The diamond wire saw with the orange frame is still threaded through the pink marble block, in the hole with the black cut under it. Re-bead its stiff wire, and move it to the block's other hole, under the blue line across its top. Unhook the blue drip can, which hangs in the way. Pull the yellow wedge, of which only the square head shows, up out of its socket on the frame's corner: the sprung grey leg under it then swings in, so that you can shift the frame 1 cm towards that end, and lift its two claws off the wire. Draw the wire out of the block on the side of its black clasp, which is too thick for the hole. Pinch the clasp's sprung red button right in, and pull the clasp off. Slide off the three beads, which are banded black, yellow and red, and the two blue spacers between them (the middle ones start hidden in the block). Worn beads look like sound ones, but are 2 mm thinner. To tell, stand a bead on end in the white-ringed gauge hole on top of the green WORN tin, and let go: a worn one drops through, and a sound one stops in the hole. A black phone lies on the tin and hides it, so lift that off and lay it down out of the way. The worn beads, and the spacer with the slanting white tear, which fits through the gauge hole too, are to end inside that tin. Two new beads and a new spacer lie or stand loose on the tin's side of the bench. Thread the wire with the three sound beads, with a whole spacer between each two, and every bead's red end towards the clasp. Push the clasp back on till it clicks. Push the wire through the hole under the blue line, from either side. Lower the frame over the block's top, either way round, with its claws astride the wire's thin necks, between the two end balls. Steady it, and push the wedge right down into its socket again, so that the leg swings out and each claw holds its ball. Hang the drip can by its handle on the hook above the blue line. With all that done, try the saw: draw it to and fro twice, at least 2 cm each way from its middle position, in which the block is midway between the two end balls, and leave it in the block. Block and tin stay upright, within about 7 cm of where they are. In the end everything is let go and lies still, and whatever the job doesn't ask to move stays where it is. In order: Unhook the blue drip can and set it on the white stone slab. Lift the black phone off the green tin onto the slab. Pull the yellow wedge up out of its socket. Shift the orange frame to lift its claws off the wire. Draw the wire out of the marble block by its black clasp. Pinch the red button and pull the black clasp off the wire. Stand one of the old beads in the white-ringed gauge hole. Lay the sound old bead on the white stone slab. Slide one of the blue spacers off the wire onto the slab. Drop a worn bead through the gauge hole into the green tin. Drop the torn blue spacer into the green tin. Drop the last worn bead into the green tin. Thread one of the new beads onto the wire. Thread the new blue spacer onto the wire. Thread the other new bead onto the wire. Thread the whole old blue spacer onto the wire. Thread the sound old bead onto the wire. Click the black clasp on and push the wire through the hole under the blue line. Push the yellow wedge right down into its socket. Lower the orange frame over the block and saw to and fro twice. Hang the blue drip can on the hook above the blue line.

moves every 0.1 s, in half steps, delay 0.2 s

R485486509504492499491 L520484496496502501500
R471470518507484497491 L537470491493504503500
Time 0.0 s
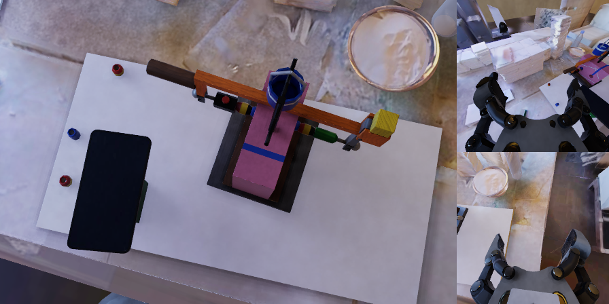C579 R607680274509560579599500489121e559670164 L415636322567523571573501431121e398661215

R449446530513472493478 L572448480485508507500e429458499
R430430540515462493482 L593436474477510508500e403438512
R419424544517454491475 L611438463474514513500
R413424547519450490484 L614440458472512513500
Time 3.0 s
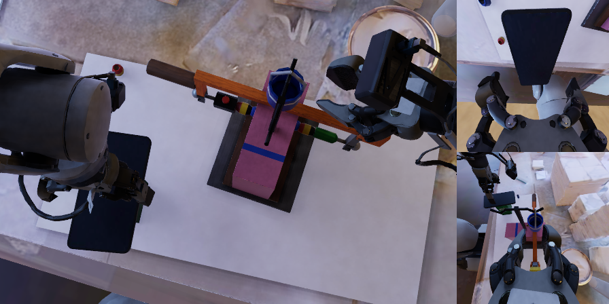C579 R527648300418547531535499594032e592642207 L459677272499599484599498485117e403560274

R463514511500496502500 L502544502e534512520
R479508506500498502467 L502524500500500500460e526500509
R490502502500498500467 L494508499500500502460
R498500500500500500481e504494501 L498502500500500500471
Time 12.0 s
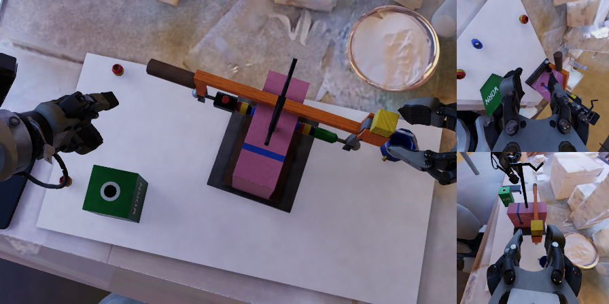C579 R551657290412534532535501594047e610603199 L460678303549575545551434554048e370637222

L572486537495478474500e565554522
L547486524497488482500e527518525
Re495484507 L519492513501496494500
Re495484507 L507496505
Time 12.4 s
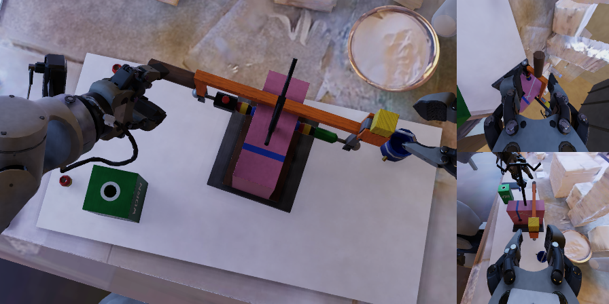C579 R554655291413537532534500594047e609596202 L477677312554566552524429566047e387654226

hold
hold
hold
hold
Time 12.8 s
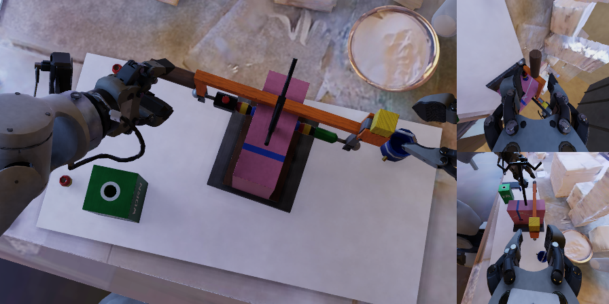C579 R554656290412537531533500594047e608594203 L479676313554565553522428566047e388655228

R485506507 L510512512
R467512510500502498500 L523526524
R463516507 L525528524
R466512504 L524522520e490482545
R482506503500498500460e491490516 L514512510498500498460e482480536
R491504498500498500460e494490509 L500506502498502502460
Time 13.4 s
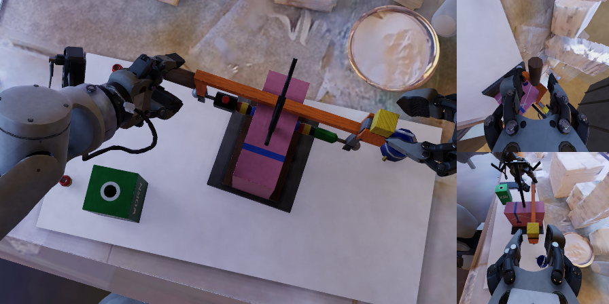C579 R549657293413538532535499594047e607594205 L482680317555565553521428566047e389655231

R500502498500500498466 L500500500500502500467
R500502498500500500474 L500500500500500500478
R500502500500500500474 L500500500500500500478
R500502500500500500474 L500500500500500500478
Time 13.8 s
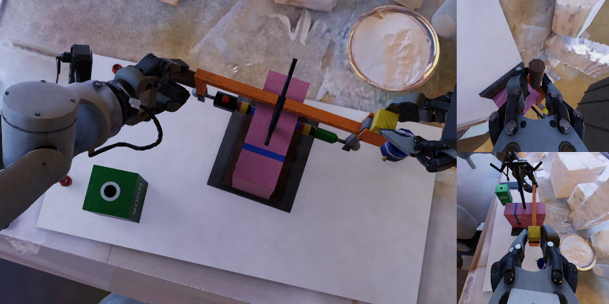C579 R547658293413538532534499594026e606593207 L483682318555565552522428566023e387653235

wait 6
R500494498
R500486498
R498480498
R498474500
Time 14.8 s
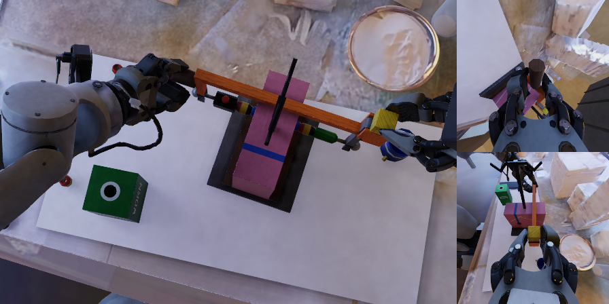C579 R547658293413538532534499594026e606592207 L483682318555565552522428566023e387653235

R498474500e494474503
R498476500e493472505
R498486500
R496492501
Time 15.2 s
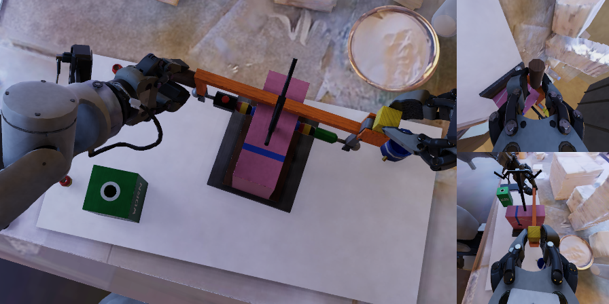C579 R547654293413538532534499594026e606589206 L483682318555565552522428566023e387653235

R496494501
R496494501
R498496498
R498496498
R498496500
R498496500
R498496498
R498496498
R498496498
R498496498
R498496498
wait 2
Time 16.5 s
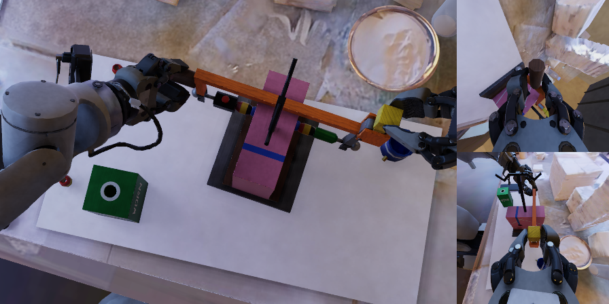C579 R547653293413538532534499594026e605587206 L483682318555565552522428566023e387653235

hold
R500472500
R504448499
R512442498 Le481480520
R519450490 Le476474525
R541462472
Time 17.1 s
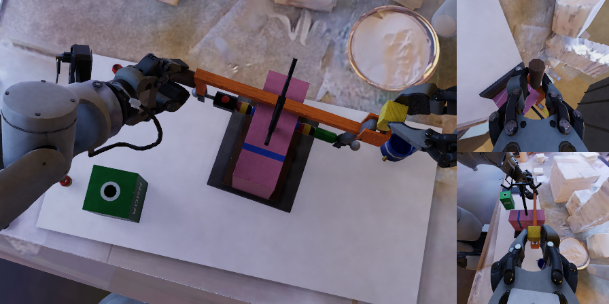C579 R547646292413537532534500594026e606585204 L483682318555565552521428567023e387653236

R563470456
R558480463 L508496499
R540488474 L515494493502498500490e495490517
R518494486 L515482493e492486520
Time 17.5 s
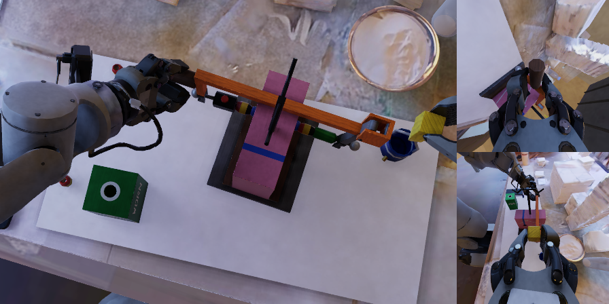C579 R557638285413536532534500594026e607579197 L484682318555565552522428566023e384649239

R505500495e486474511 L507474495
Re483474517 L504458499
R502506500 L502450502
R502504500 L503454504e488478525
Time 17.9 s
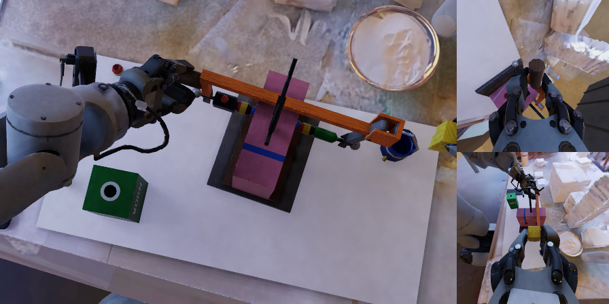C579 R559637283413536532535499594026e605574197 L485678316554565553521429567023e384648242

L503464504e485472527
Re486484513 L498484502
Re486484513 L500494500
R502506500
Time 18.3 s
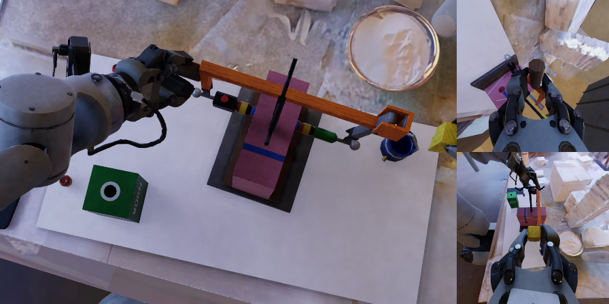C579 R559637283413536532534499594026e604573198 L486671317555565553521428566023e383645245

hold
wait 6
R511512482502496489490 L506502521500506500490
R520524464506494480490 L512504541500512500490
R534542441516494468490 L510504561502514502490
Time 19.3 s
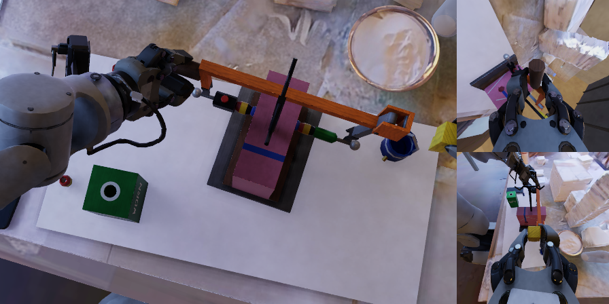C579 R559638283413539531533498594026e603570198 L486670317556565552522428566023e383644246

R544558422525494459490e513482418 L513506567502518502490e507464558
R545570416526500456490e514488400 L505516550500510502490e500466545
R544580418526504454490 L498522531
R533590429522512453490 L502532510
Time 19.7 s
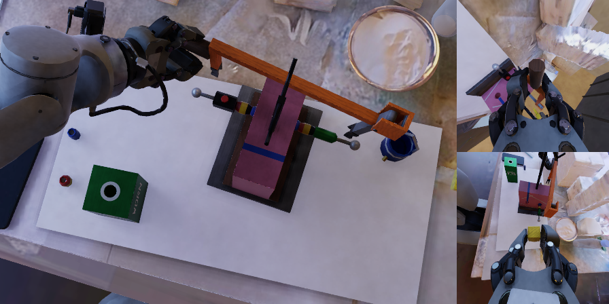C579 R568650270426557534526477594026e605568186 L489672327561564546529428563023e384641254

R525596438517520450490 L503536504
R506602454501524449490 L502536500e496494503
R492606469486528450490e509516525 L500534498e496492503
R473598489471526455490e514528587 L496518503500502500524
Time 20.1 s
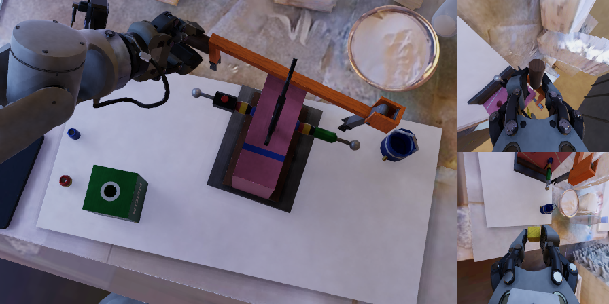C579 R577671257458576550522455587026e606569172 L489678329561565546530428562023e385640256

R458590504460524461490 L498504502500500500524
R447576522453518466490 L498500502500500500519
R442572527445516470490
R448556538448510473490
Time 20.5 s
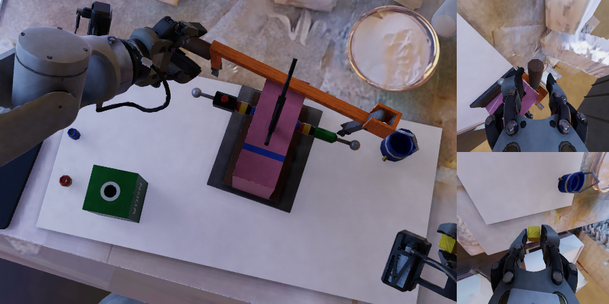C579 R575690257498594535529467590026e605573190 L489681329561565545530428562043e384639256

R451544542453506476490 L497502505
R467538533471504485490e438550591 L497502505
R476536523486500492490e468546549
R490536502491500498490 Le497490507
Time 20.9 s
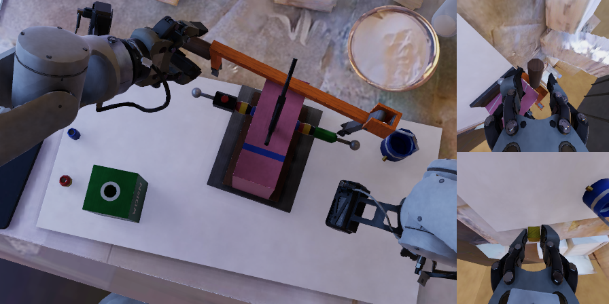C579 R567700263518598500535494594026e590578223 L489681329562564545530428562045e384639256

R494532501 Le495488507
R498518498500500500522
R500506498500500500522
R498502498500500500518
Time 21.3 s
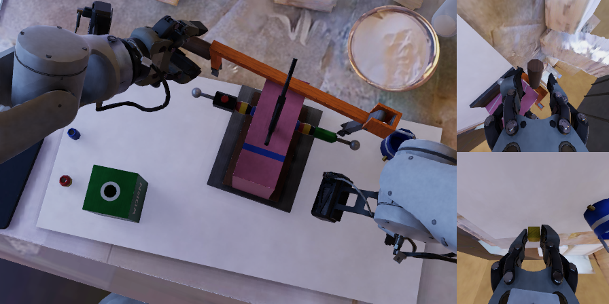C579 R565707265520598495535498594027e586585229 L489681329562564545530428562045e384638257

hold
hold
hold
hold
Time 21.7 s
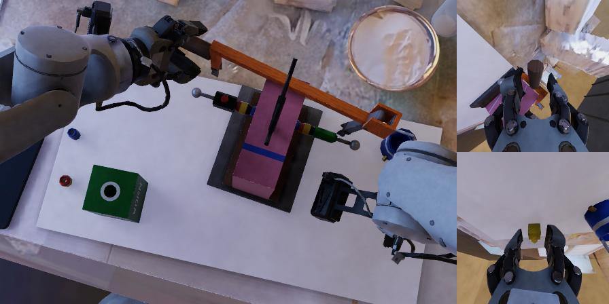C579 R565707265520598495535497594047e586586229 L489681329562564545530428562045e383637257

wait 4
L486484488
L472468479
L476470470496500501500
L487480462492500501500
L509504441481500506500
L525524426469498508500
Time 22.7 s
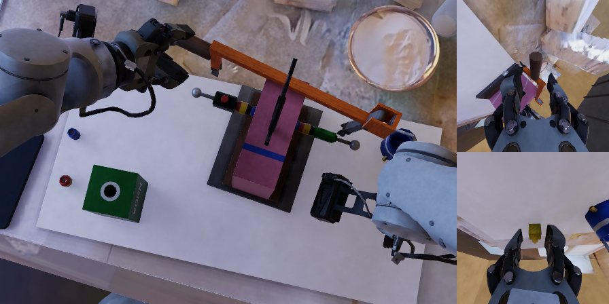C579 R565707265520598495535497594047e586586229 L485677325561566544530430564045e380634255

L549544436462496503500
L559558454462492501500
L546550475471492499500e546524526
L534532485481494497500e527504523
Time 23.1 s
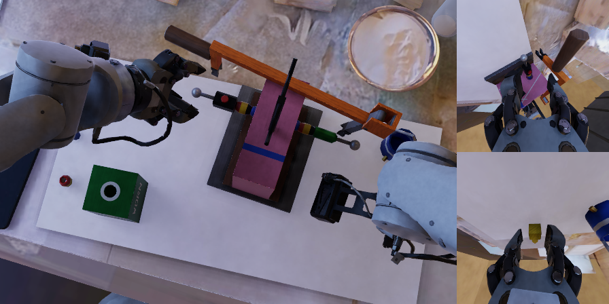C579 R565707265520598495535497594047e586586229 L490684313556578529530448580045e384638256

L514514497492496501500
L508504499
L506498499
L504498499
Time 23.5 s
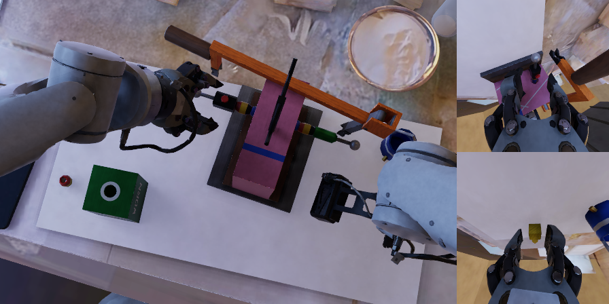C579 R565707265520598495535497594047e586586229 L495690310555581522527458587045e390641259

L504498499
L504498497
hold
hold
L504500497
L504500497
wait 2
L513514502
L522530506496500501500
L520532506
L518524509498500502500e520498519
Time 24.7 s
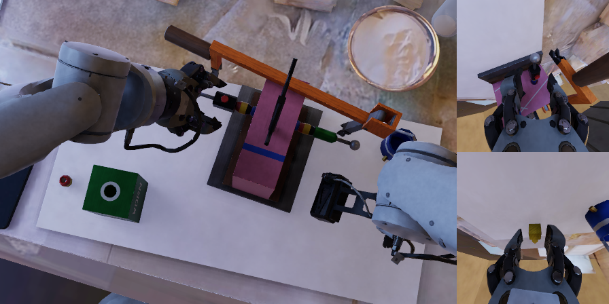C579 R565707265520598495535497594047e586586229 L497692311555581522527458587045e391642260

L511514504498500502460e509492517
L505502503500502500460
L500498502500500500468
L498500502500500500474
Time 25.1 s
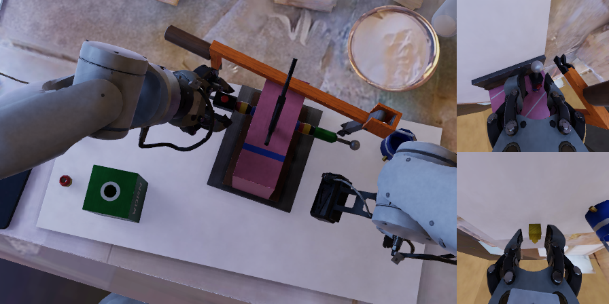C579 R565707265520598495535497594047e586586229 L500697311554582520528460588029e395643262

L498498502500500500474
L498500502500500500474
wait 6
L494498503500500502490
L491496504501500504490
L487496505503498504490
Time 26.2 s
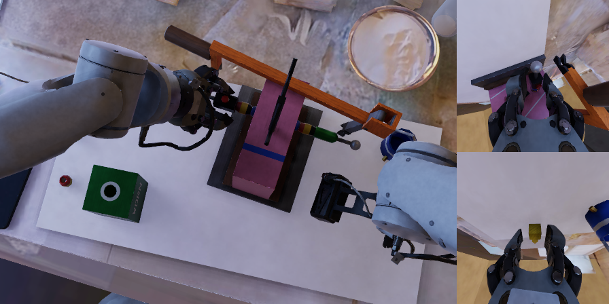C579 R565707265520598495535497594047e586586229 L500697312554582520528461588027e395643262

L491496504
L491498504e490482510
L491498504e488480510
L489498504
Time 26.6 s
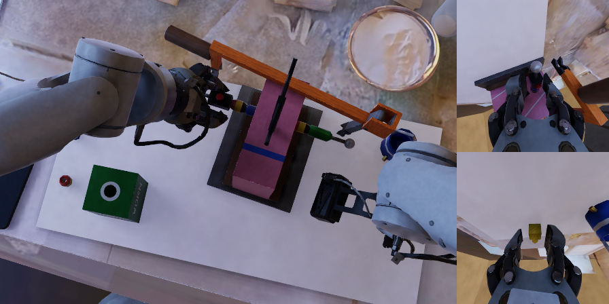C579 R565707265520598495535497594047e586586229 L497696312552583521528460587027e394641262

L492498501
L492498501
L490498502
L488498502
